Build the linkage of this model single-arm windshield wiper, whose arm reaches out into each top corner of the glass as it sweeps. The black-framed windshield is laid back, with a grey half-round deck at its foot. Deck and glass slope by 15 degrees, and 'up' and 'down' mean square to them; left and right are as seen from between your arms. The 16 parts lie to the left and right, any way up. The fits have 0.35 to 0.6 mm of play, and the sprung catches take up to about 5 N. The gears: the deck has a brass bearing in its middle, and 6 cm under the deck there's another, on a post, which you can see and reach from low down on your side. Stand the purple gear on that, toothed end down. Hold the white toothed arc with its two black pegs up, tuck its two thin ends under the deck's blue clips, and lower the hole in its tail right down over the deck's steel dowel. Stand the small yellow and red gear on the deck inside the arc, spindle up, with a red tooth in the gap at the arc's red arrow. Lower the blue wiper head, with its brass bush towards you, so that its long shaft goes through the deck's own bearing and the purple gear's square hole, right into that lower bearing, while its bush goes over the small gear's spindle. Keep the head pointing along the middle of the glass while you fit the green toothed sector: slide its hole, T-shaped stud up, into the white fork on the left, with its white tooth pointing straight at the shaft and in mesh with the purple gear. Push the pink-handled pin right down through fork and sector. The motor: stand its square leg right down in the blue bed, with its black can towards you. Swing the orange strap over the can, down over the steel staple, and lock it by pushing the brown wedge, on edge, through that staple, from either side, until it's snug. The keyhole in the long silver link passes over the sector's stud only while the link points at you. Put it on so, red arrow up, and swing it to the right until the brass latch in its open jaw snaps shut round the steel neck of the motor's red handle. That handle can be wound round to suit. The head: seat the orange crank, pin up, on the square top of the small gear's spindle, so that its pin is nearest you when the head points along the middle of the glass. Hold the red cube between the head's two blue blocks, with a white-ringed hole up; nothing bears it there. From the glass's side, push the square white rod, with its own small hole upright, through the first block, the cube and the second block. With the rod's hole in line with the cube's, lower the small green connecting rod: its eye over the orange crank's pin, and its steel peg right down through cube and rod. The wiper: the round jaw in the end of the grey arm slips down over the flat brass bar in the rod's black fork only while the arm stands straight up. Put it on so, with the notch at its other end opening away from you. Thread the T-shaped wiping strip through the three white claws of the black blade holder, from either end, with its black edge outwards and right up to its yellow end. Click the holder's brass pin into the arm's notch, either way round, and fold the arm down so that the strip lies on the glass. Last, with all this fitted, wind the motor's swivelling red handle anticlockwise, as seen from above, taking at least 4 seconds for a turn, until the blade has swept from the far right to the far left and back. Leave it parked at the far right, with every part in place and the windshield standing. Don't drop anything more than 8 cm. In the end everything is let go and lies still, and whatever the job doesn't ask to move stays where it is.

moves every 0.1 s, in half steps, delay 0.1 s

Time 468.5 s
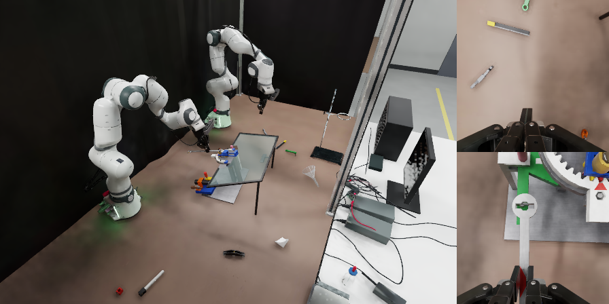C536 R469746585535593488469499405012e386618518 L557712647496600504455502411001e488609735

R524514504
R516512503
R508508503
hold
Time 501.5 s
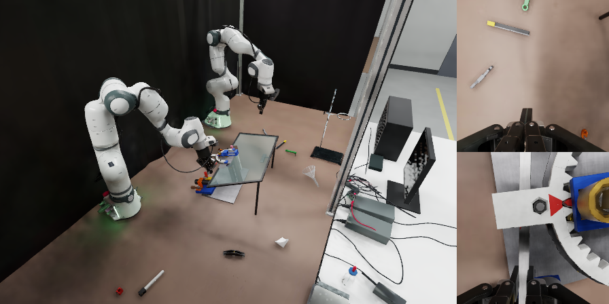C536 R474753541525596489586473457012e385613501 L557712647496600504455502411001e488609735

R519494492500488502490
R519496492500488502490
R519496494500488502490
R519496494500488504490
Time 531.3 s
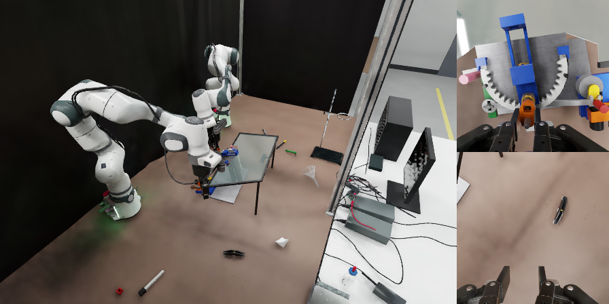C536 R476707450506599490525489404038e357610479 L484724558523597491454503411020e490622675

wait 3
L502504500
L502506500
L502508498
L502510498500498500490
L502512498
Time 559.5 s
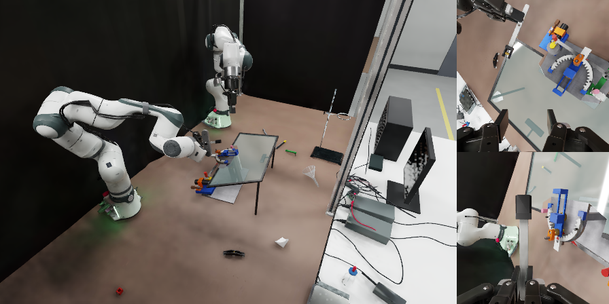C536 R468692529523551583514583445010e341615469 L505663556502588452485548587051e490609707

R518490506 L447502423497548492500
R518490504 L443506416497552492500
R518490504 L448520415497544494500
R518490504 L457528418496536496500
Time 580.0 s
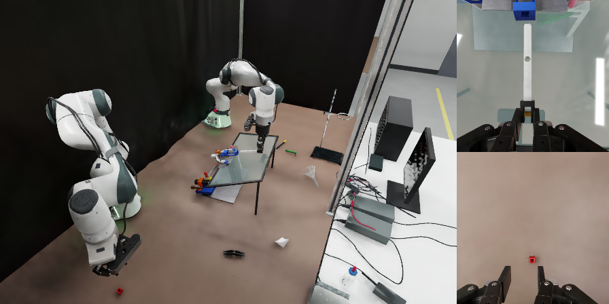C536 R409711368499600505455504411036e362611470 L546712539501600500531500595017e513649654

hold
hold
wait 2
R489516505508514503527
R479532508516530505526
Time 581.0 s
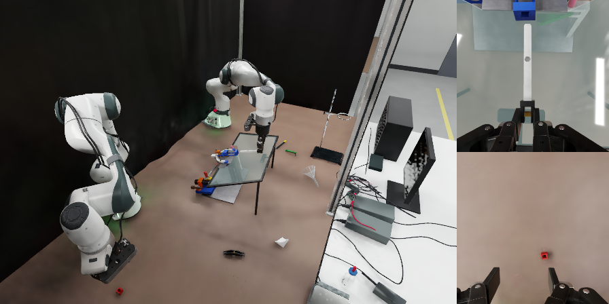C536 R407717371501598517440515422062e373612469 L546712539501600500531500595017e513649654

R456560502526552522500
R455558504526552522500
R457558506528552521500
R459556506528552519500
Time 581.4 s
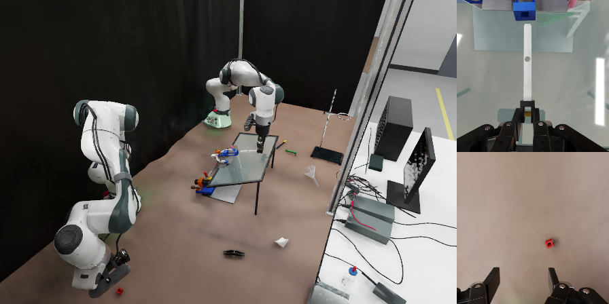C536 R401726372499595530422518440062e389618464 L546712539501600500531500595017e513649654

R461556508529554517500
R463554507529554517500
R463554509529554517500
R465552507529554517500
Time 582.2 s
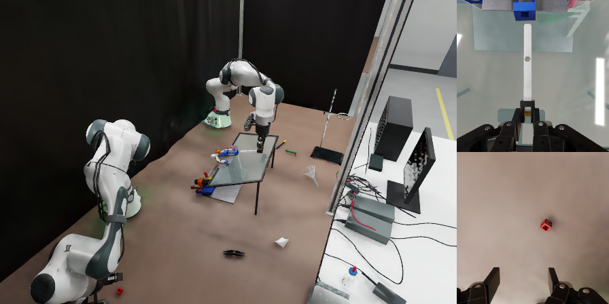C536 R393742374509585553402517490062e401634446 L546712539501600500531500595017e513649654

R472550503531554515500
R472548501531554515500
R474548502531554515500
R476550500531554515500
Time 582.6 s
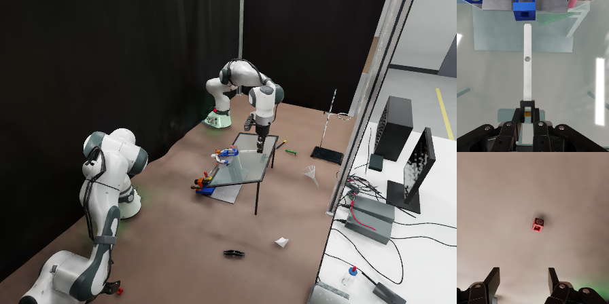C536 R389750375519578560402511517062e400641437 L546712539501600500531500595017e513649654

R478556496525542514500
R481558492519532512500
R483554490515522509500
R488536495511516507500
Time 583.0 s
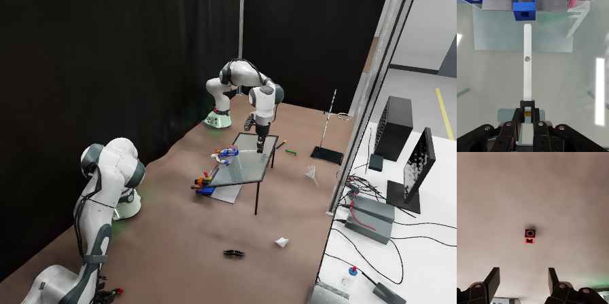C536 R387759373528573563407504536062e399649429 L546712539501600500531500595017e513649654

R490528495509512507500
R492520495508510505500
R492518497508508505500e479508484
R492516497506508505500
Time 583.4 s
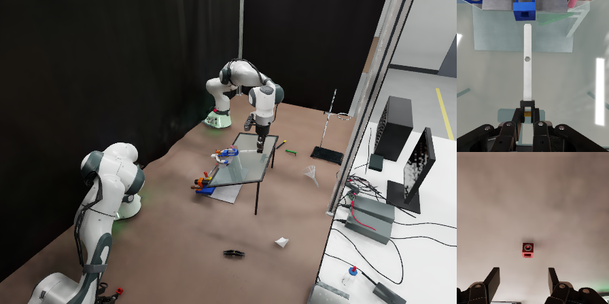C536 R386764372528572564407502538062e398654426 L546712539501600500531500595017e513649654

R490516497506510505500
R484516497506508505500
R484518497503508506500
R486518497503508506500
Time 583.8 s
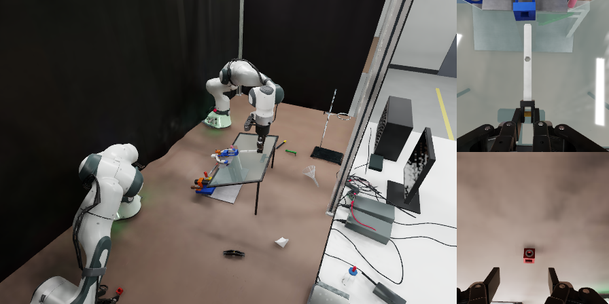C536 R386767372529571564408503538062e397656424 L546712539501600500531500595017e513649654

R488514499503508506500
R490508501504508504500
R490504499504508504500
R492502499504508504500
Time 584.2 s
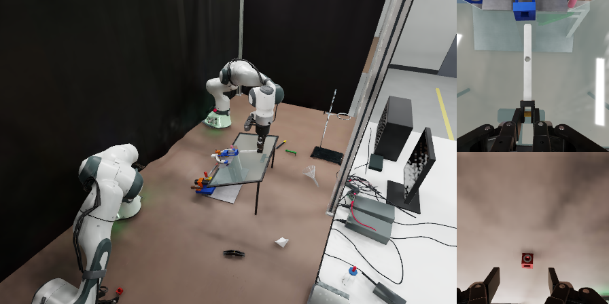C536 R386769371528571565408502538062e397657423 L546712539501600500531500595017e513649654

R492502499504508504500
R492502501504508504500
R492500501502506504500
R492500501
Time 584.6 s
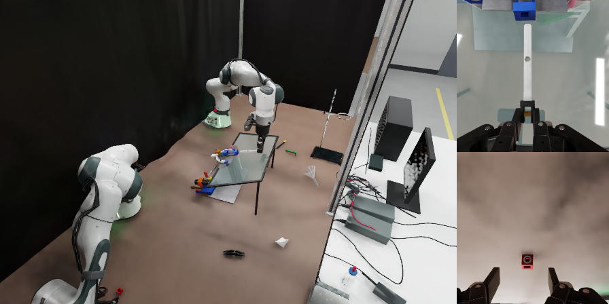C536 R385769371529571565408501540062e396657423 L546712539501600500531500595017e513649654

R496498502
R500496504
R500496504
R500494504
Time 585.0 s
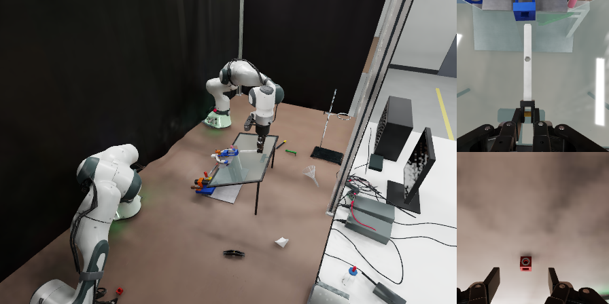C536 R385769371530571564409500542062e395657423 L546712539501600500531500595017e513649654

R500494504
R498494504
R498494504
R497496506
R499498506
R499500506
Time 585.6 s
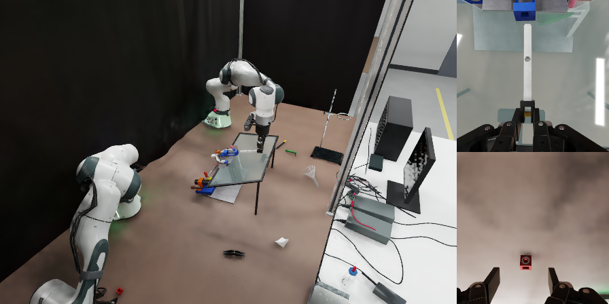C536 R385769371529571564409500541062e395657423 L546712539501600500531500595017e513649654

R499500506
R500502504
R500500504
hold
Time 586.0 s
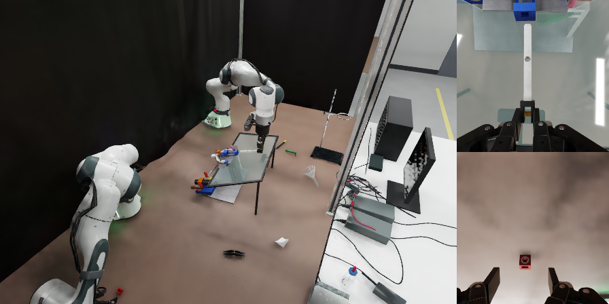C536 R384769371529571565409500541062e395657423 L546712539501600500531500595017e513649654

hold
hold
hold
hold
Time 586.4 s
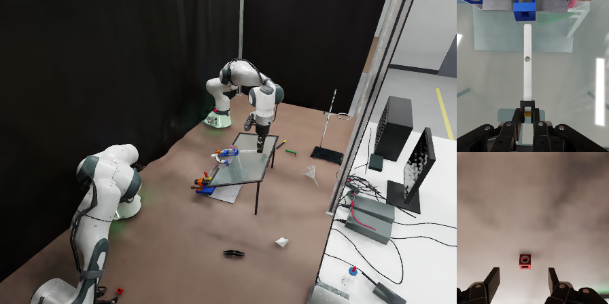C536 R385769371529571564409500541062e396656423 L546712539501600500531500595017e513649654

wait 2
R507512513500504500500
R514522525500508500500
R516522526500508500500
R522522526500510498500
R524520520500510496500
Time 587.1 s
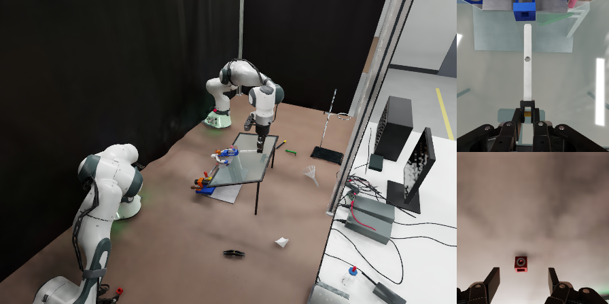C536 R385771375528571565409498542062e397656424 L546712539501600500531500595017e513649654

R525518516498510496500
R523514508497510494500
R524514504497510494500
R524512502497508494500
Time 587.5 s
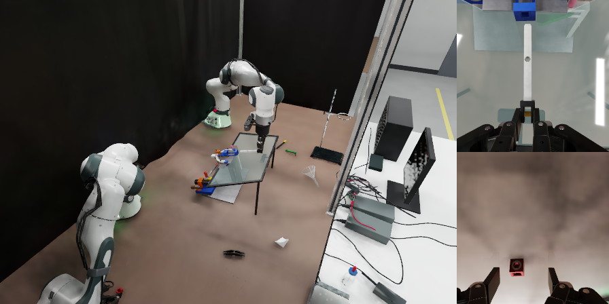C536 R385774379528570565410497543062e398655425 L546712539501600500531500595017e513649654

R524510500497508494500
R524512500497508494500
R524514500497508494500
R522514498497506494500
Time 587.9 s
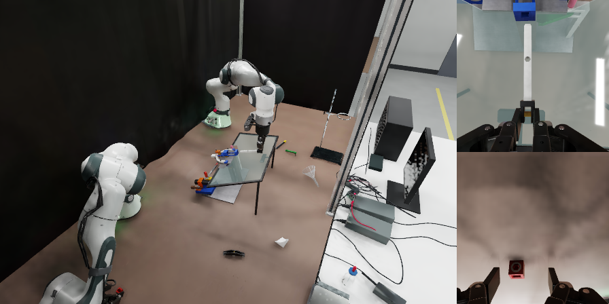C536 R386775380529570565410497544062e399655426 L546712539501600500531500595017e513649654

R520510496497506494500
R519506492497506494500
R517504490497506494500
R515504489497506494500
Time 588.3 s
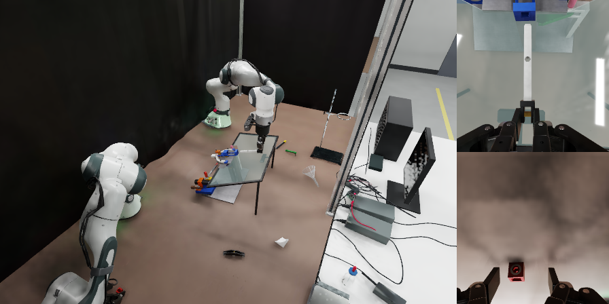C536 R387776381529570565410497544062e400655426 L546712539501600500531500595017e513649654

R515504489497506494500
R511502491496506496500
R507502495
hold
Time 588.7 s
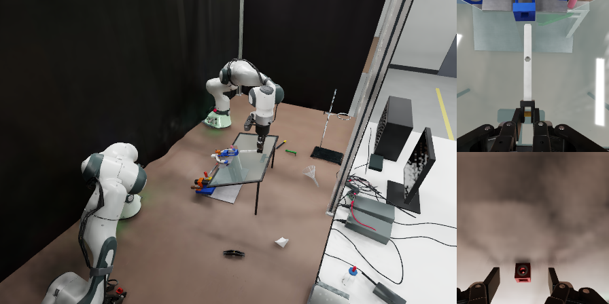C536 R389777380532571563411499546062e400655426 L546712539501600500531500595017e513649654

hold
R498498500500500500460
R498498500500500500460
R498498500500500500460
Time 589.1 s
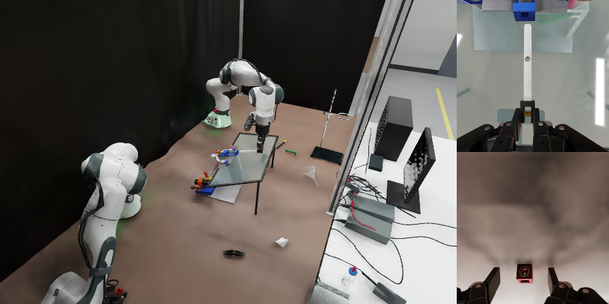C536 R389777380533571563412500547054e400655426 L546712539501600500531500595017e513649654

R498498500500500500460
R498498500500500500469
R500500500500500500480
R500500500500498500482
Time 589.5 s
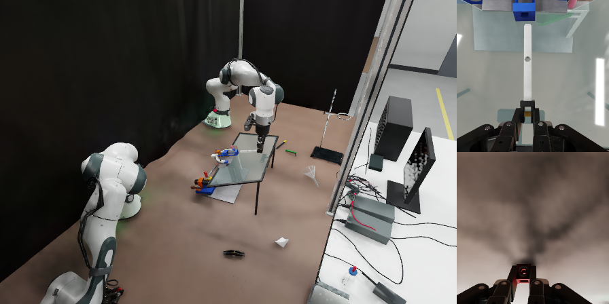C536 R389777380533571563412500547018e400655426 L546712539501600500531500595017e513649654

R500500500500498498482
R500500500500498498482
hold
hold
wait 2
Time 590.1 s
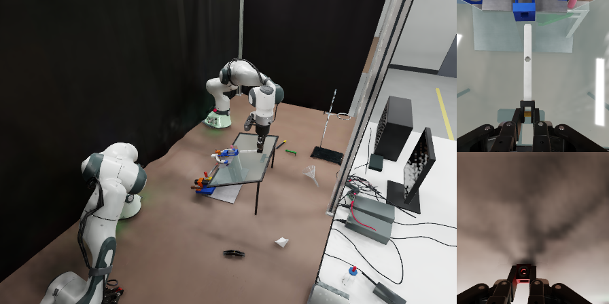C536 R389777380533571563411500546018e400655426 L546712539501600500531500595017e513649654

hold
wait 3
R502470502
R506438503
R531414517494496499490
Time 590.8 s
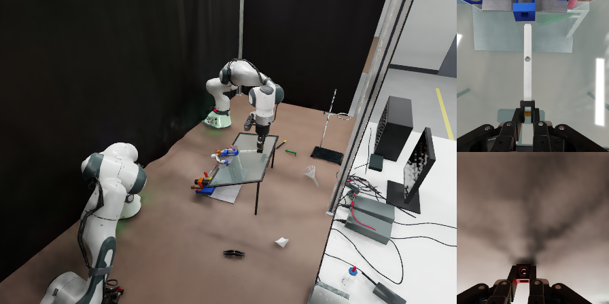C536 R389776380533570563411501546018e400654427 L546712539501600500531500595017e513649654

R555398533488492499490
R572408551484490499490
R576424565484488501490
R572442567484488501490e493396600
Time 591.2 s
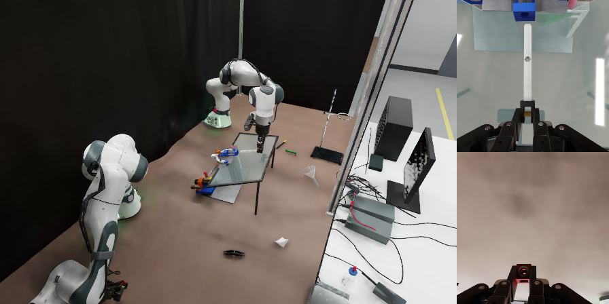C536 R398763381535572560410508544018e401645434 L546712539501600500531500595017e513649654

R543464554488492503490e485422573
R540464550488494503490
R540462546488494503490
R550454547486492503490
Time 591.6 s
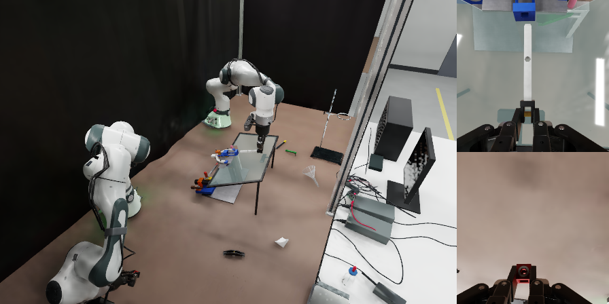C536 R409757388534575556408513538018e401634446 L546712539501600500531500595017e513649654

R539462538488494503490
R544460540486494503490
R546458542486494503490
R554454547484492503490
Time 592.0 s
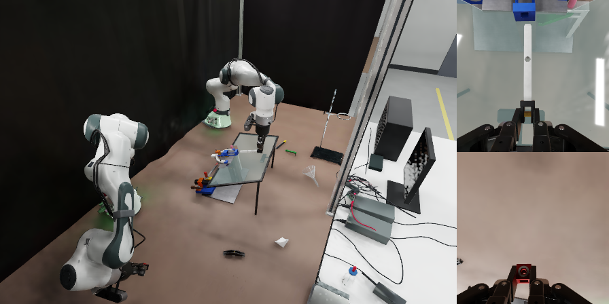C536 R417752394534578553407518533018e398626454 L546712539501600500531500595017e513649654

R541462538488494503490
R547460538486494501490
R549460539484494499490
R554456541482492498490
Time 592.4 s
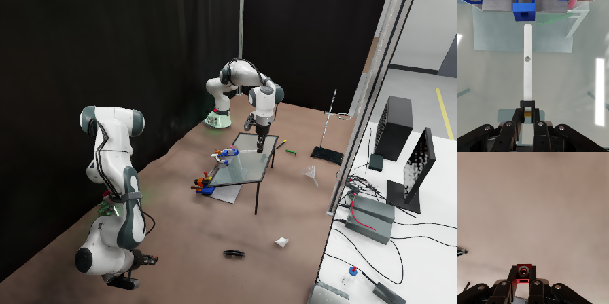C536 R426747399533580549406521528018e393620462 L546712539501600500531500595017e513649654

R543462534486494501490
R549460537486494499490
R551460537484494497490
R559458540482492496490
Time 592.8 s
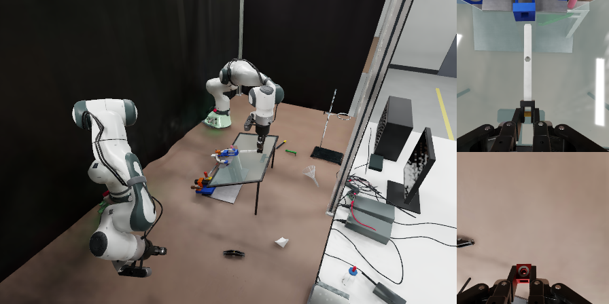C536 R435742405533583545406525522018e385615468 L546712539501600500531500595017e513649654

R547464532484494499490
R553460535484494497490
R559460536482494496490
R569456540480492494490
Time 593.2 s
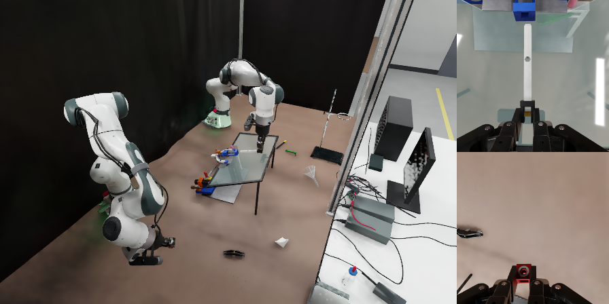C536 R443738410532585541405528516018e377612471 L546712539501600500531500595017e513649654

R553464533484494497490
R555462535482494494490
R557462533480494494490
R567458538478492494490
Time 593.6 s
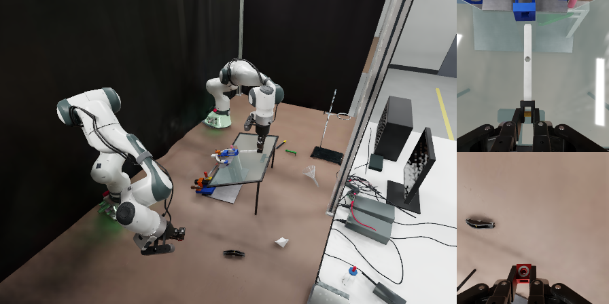C536 R453734416533587536406532510018e370611473 L546712539501600500531500595017e513649654

R555464531484494495490
R557462535482494494490
R559464536480494494490
R567460540478492494490
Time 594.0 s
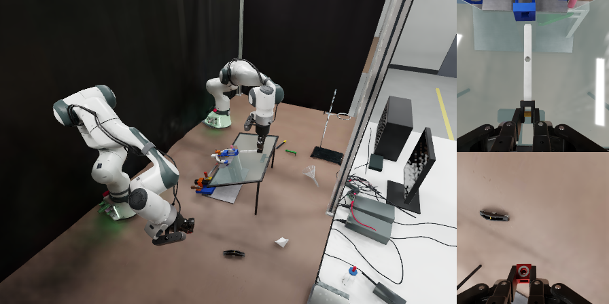C536 R462730422535588532407536503018e366610474 L546712539501600500531500595017e513649654

R553466533482494494490
R555466535480492494490
R557464537478492494490
R566460544477492492490
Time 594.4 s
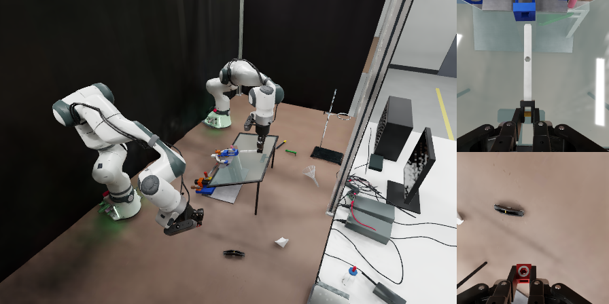C536 R471726428536590526408538495018e364610476 L546712539501600500531500595017e513649654

R553466537482494494490
R554466541483492492490
R556466541481492492490
R564462548477490492490
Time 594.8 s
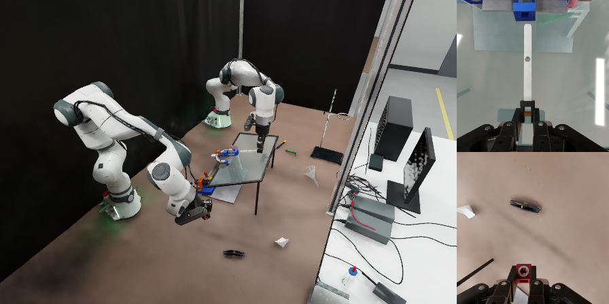C536 R479722434538590521409541487018e364610477 L546712539501600500531500595017e513649654

R550466541481492492490
R552466547481492492490
R554464547479492492490
R561462556475490490490
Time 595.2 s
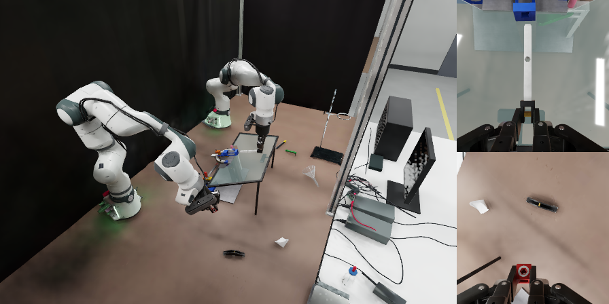C536 R488719441540591515412542479018e365610479 L546712539501600500531500595017e513649654

R548466547481492492490
R549468553481490490490
R549468553479490490490
R557464561475488488490
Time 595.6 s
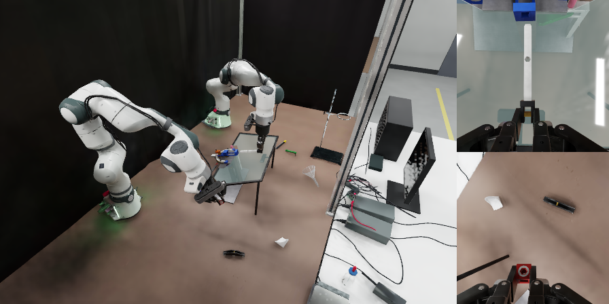C536 R495715449542590509415543469018e366609480 L546712539501600500531500595017e513649654

R545472552481492490490
R545474558479490490490
R545474560477488490490
R550472569473488489490
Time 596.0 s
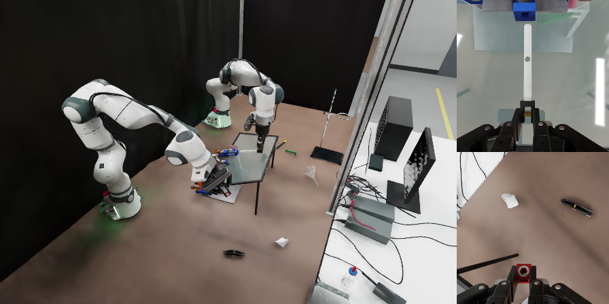C536 R502711458546589502419543460018e367609482 L546712539501600500531500595017e513649654

R541478554481492492490
R539480558479490490490
R539480558477488490490
R544478568473488487490
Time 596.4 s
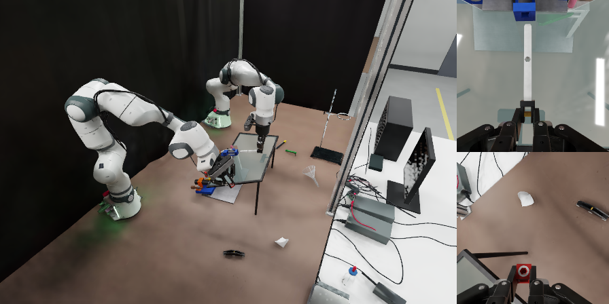C536 R507708468550587496424542450018e367609484 L546712539501600500531500595017e513649654

R537486556479490490490
R535488561479490490490
R534488565477488488490
R535484578475486488490
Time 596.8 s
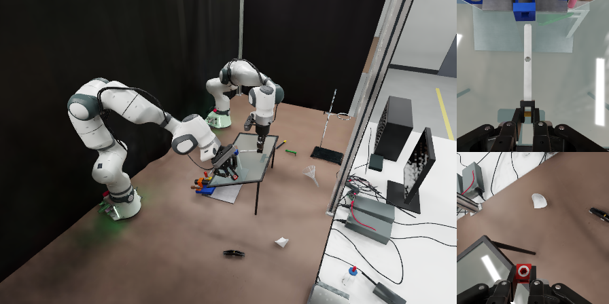C536 R510705478554584490430538440018e367609487 L546712539501600500531500595017e513649654

R532488563481488490490
R530486569481488490490
R530484571479488488490
R529482583475486486490
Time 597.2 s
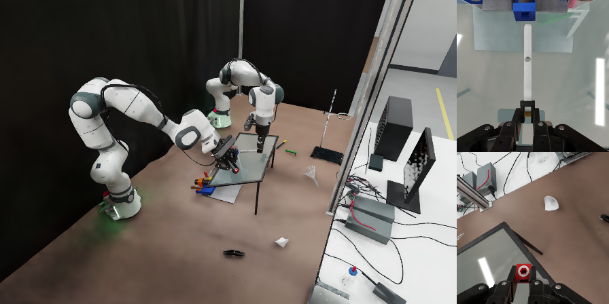C536 R511704489558580485436534431018e367609490 L546712539501600500531500595017e513649654

R526488567483490488490
R522488570483488490490
R517488574479488490490
R516488586475486488490
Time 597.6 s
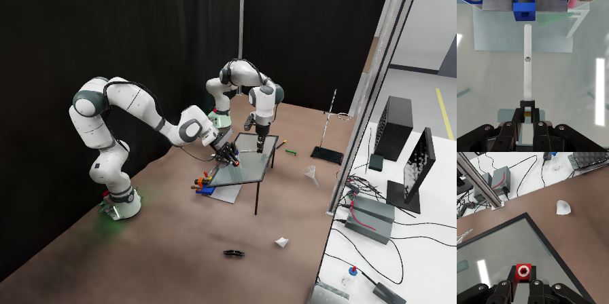C536 R512702500564575481442530424018e367609492 L546712539501600500531500595017e513649654

R516490570483490490490
R513490574483490490490
R509490575481488488490
R506492589479486486490
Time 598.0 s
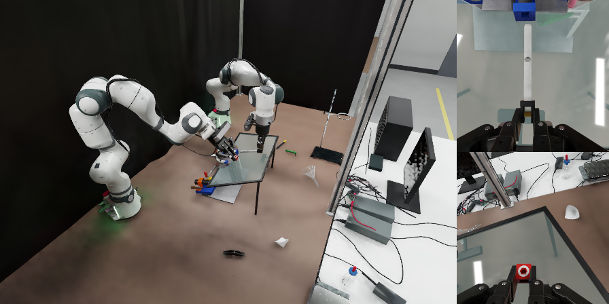C536 R511702511568570477448523417018e367609494 L546712539501600500531500595017e513649654

R507494577485490489490
R504496583485488491490
R502496587483488488490
R497500598481486488490
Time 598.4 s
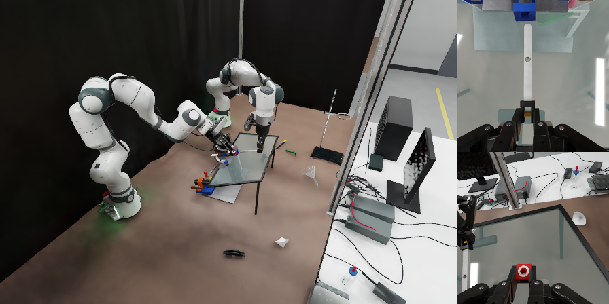C536 R508702521572565475454516413018e367609496 L546712539501600500531500595017e513649654

R502500583487488489490
R500502586487488491490
R500502590485486489490
R495506602481486488490
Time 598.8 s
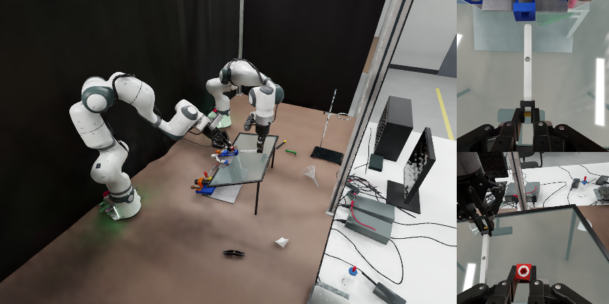C536 R505702532575560473460509409018e367609498 L546712539501600500531500595017e513649654

R498506586487488489490
R502514585489488491490
R507518577491488491490
R509522575491488491490
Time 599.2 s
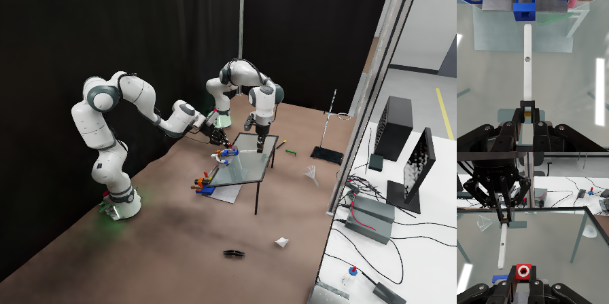C536 R502704542579554471465501406018e369610500 L546712539501600500531500595017e513649654

R510522571493490491490
R515526556499492494490
R520526542503494494490
R523524530505496494490
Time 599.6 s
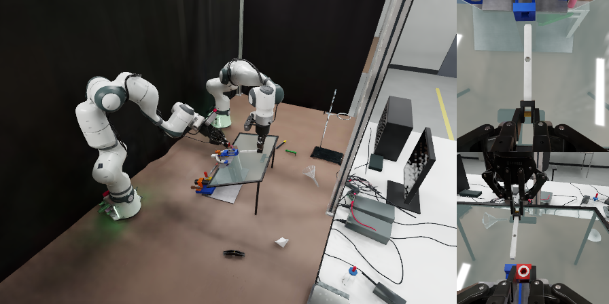C536 R501708548581551471468497405018e373610501 L546712539501600500531500595017e513649654

R524520526504496496490
R524518526504496496490
R522516526504496496490
R522516524505498494490
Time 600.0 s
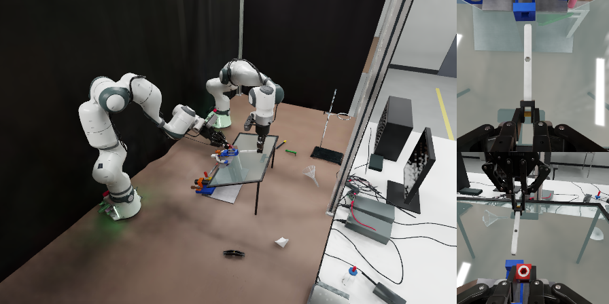C536 R502712548581551472469497405018e377611501 L546712539501600500531500595017e513649654

R522516524505498494490
R520510526505496494490
R518506528504496496490
R518500528504496496490
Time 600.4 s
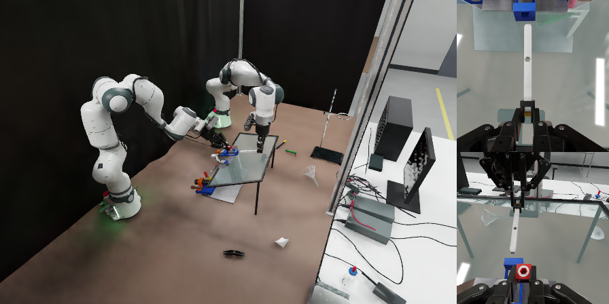C536 R502714548581551471469496405018e379612501 L546712539501600500531500595017e513649654

R516498526504496496490
R516498526504496496490
R516498526504496496490
R512500523504498496490
